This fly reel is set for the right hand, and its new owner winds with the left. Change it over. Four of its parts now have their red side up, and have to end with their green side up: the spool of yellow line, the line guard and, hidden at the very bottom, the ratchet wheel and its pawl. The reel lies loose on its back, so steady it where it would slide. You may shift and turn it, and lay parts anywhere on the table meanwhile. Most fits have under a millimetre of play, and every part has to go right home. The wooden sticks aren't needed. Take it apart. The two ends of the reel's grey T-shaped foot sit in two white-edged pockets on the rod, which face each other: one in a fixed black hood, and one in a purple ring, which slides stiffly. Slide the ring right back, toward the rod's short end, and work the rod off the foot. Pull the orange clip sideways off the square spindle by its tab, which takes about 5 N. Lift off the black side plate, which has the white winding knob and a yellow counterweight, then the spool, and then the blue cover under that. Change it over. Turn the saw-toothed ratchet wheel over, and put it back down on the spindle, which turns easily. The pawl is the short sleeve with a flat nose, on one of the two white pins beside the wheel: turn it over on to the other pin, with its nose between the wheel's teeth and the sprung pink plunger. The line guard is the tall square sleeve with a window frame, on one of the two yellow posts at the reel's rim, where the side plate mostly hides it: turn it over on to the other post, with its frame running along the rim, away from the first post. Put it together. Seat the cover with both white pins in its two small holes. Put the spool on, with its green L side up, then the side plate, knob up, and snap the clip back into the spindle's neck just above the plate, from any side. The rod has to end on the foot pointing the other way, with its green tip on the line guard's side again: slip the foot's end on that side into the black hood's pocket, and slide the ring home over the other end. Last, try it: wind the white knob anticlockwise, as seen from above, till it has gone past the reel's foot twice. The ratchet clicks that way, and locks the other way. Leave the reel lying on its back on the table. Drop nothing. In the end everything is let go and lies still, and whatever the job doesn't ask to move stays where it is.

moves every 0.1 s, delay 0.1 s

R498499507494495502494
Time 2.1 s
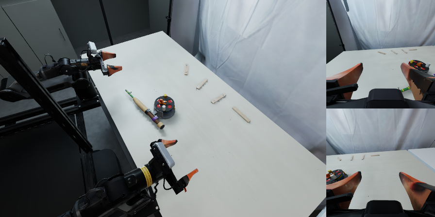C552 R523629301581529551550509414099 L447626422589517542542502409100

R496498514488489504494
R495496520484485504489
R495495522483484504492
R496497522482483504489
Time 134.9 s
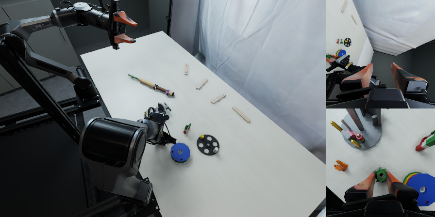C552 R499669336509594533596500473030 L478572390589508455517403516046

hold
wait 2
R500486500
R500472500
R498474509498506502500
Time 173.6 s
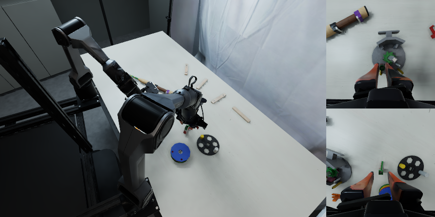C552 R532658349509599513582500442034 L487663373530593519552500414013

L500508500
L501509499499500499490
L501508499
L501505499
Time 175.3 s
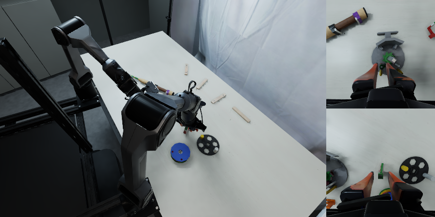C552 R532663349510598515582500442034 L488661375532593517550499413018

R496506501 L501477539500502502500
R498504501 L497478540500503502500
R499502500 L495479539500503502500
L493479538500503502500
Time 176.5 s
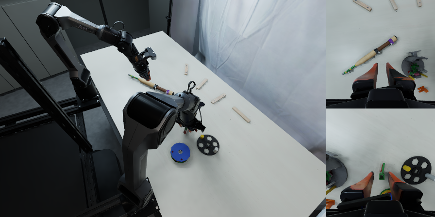C552 R532664349509599513582500443034 L483642413534593515541500409018

L487485519500504499500
L488487515500504498500
L488488513500503498500
L489488512501503498500
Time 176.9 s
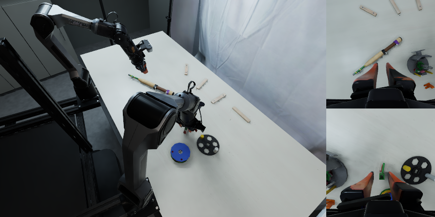C552 R532664349509599513582500443034 L480638420536592515537501407018

L490489510501503498500
L491491508
L492492506
L493492505500501499500
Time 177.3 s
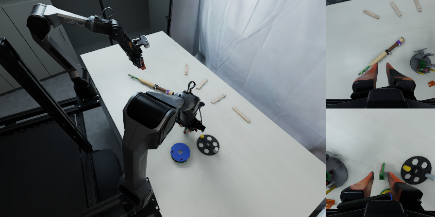C552 R532664349509599513582500443034 L477635424538591515534502406018

L494492505
L494492505500501498500
L494493504
L496494501
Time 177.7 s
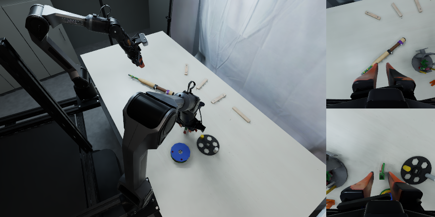C552 R532664349509599513582500443034 L475634427539591516533502406018

L497495499
L498496498
L498497498
L498497498
L498497498
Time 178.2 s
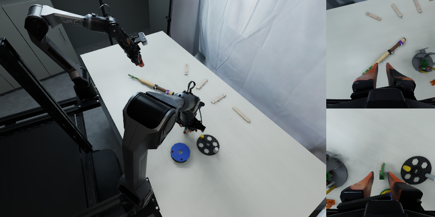C552 R532664349509599513582500443034 L475633427540590516533502406018

L498497499
L499498499
hold
hold
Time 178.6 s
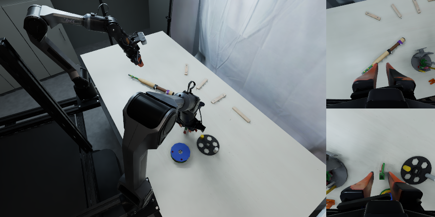C552 R532664349509599513582500443034 L475633427540590515533501406018

hold
R500500500500500500466
R500500500500500500466
R500500500500500500481
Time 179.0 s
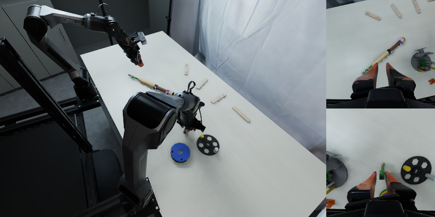C552 R532664349509599513582500443016 L474633427540590515533501406018

R500500500500500500489
R500500500500500500489
R500500500500500500489
R500490500
R500480500
R500482500
R500486500
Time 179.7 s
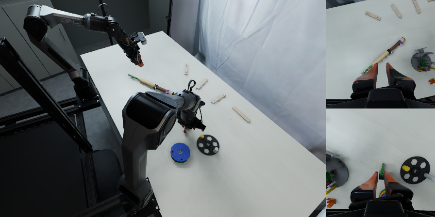C552 R532662349509599513582500443012 L474633427540590515533501406018

R500492500
R501493500
R501493500
R501495500
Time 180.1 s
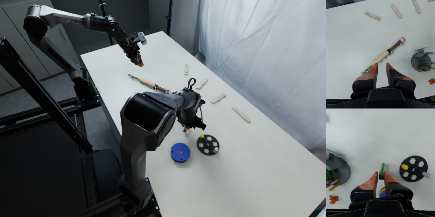C552 R531661349509599513582500443012 L474633427540590515533501406018

R501497500
hold
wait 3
R500477500
R500454500
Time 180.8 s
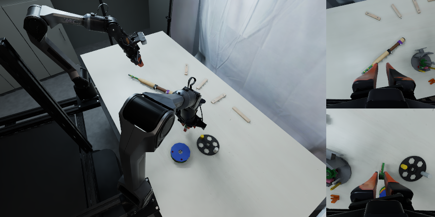C552 R532659349509599514582500443012 L475633427540590515533501406018

R489444507501496499490
R478446513502492499490
R468467519502488499490
R463484523503486498490
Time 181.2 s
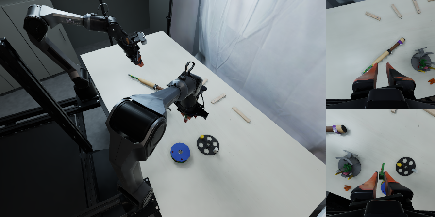C552 R528642352510598517584501446012 L475633427540590515533501406018

R462495525503485498490
R474498517502490499490
R474500517503489499490
R470500519504488498490
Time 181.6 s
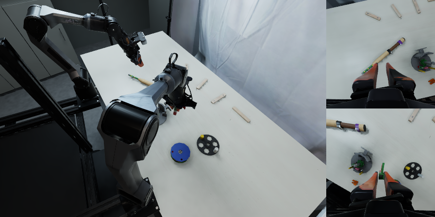C552 R517639358508598520591501459012 L475633427540590515533501406018

R463500523505486498490
R472501517504489498490
R471502513504489499490
R467502513504488499490
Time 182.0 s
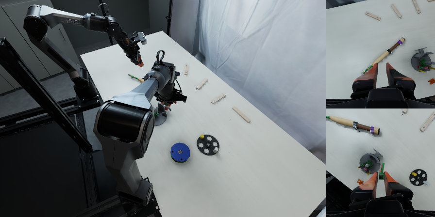C552 R507638364507597525596501470012 L475633427540590515533501406018

R459502515504486499490
R469503511503489499490
R469505509504489499490
R465506508504488499490
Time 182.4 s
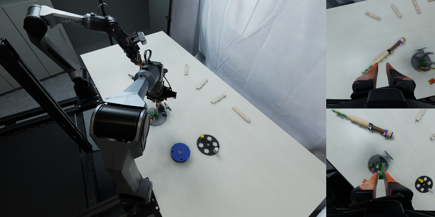C552 R497638368504596529598501482012 L475633427540590515533501406018

R459507509505487499490
R469506507504490499490
R479514505503493500490
R487521503502495500490
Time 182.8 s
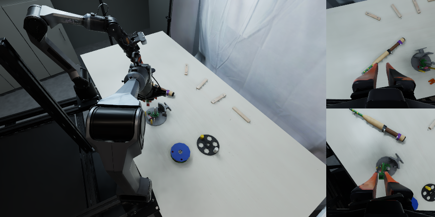C552 R486639370501594533600501494012 L475633427540590515533501406018

R489525503501496500490
R490525503501496500490
R490523502500496500490
R491520502500496500490
